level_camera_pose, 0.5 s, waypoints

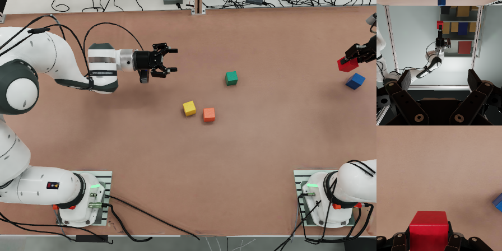R 639 829 550, -31 95 2, 95 31 -1, 49. L -69 781 547, 100 0 -1, 1 0 100, 88. Camera 1031, -3 95 32, 100 3 0
R660707388469595502595531499049 L483695387600500499501500600088

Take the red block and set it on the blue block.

R691718389500600500600500499009
